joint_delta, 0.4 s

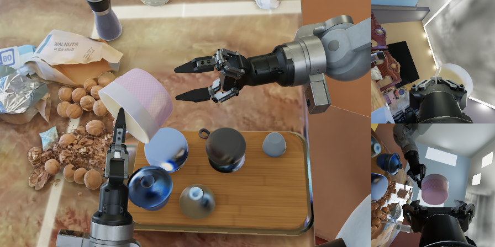R joints -160 -65 82 94 -28 1 44, 429 178 278, 7 99 7, -26 -5 97, 102. L joints 90 -56 -25 -86 -103 0 64, 442 278 233, 76 -36 54, -61 -10 78, 6. Camera -42 226 853, 56 -6 -82, -27 -96 -11

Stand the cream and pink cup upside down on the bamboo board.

R516446474458527517529499 L500500500500500500500494
